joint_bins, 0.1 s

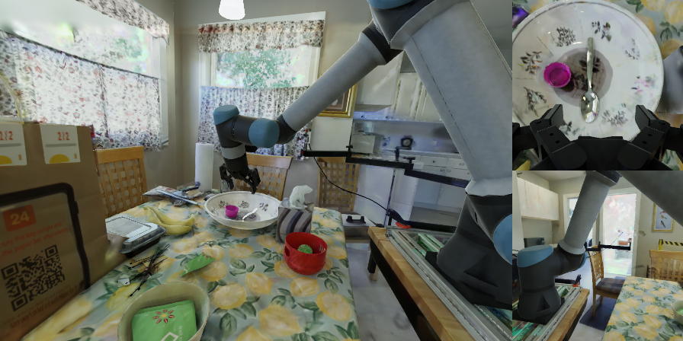R joints -206 -58 100 -137 -115 78, 579 -256 166, -12 -42 -90, -96 27 0, 85. Camera 426 452 395, 15 -97 -21, -98 -16 7

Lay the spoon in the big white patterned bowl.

128 128 128 128 128 128 255
